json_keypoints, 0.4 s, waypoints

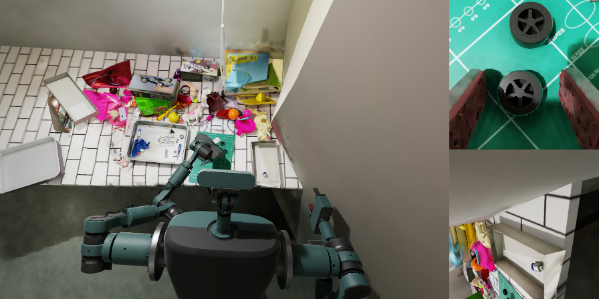R 249 -414 174, 76 0 -65, -65 0 -76, 86. L 534 59 21, 33 -33 -88, -70 -71 0, 39. Camera 46 1 1324, 34 1 -94, 6 -100 1
{"right": {"points": [157.8, -413.7, 251.4, 283.6, -414.0, 214.0, 214.9, -414.2, 133.3]}, "left": {"points": [493.9, 98.7, 126.7, 513.2, 38.3, 20.7, 554.5, 79.9, 20.7]}}

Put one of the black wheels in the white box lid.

{"right": {"points": [158.0, -413.9, 250.1, 283.8, -414.3, 212.9, 215.3, -414.4, 132.1]}, "left": {"points": [493.8, 96.3, 128.8, 526.9, 50.0, 22.7, 541.0, 64.2, 22.7]}}
